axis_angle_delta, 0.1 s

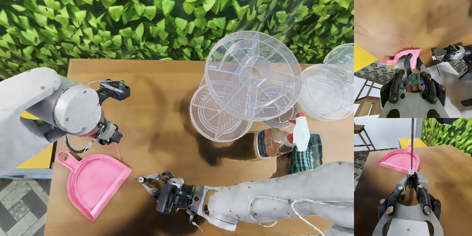R 298 57 60, 31 94 -16, 95 -30 6, 14. L 411 138 158, -4 -13 -99, -41 -90 14, 10. Camera 299 7 720, 29 -7 -96, -1 -100 7

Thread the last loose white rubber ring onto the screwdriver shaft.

right position: 0.0 0.0 0.0; gripper: 0.0
left position: -4.1 -1.9 3.5; rotation: -0.98 0.11 -0.17 2.6; gripper: 0.8
